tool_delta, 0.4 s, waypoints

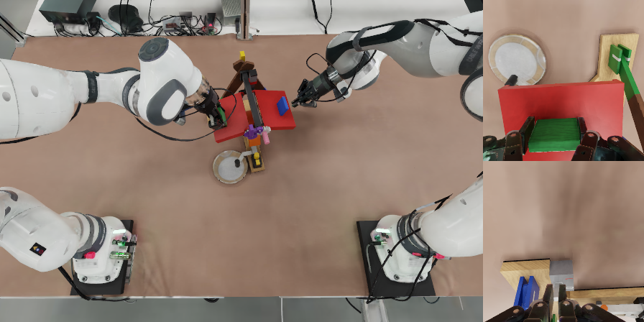R 212 844 571, -64 76 -11, 17 0 -99, 7. L -72 705 422, 32 94 9, -18 -3 98, 51. Camera 934, -1 94 35, 100 1 0

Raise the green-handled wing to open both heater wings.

R500500500500500500501 L500500502500499501466
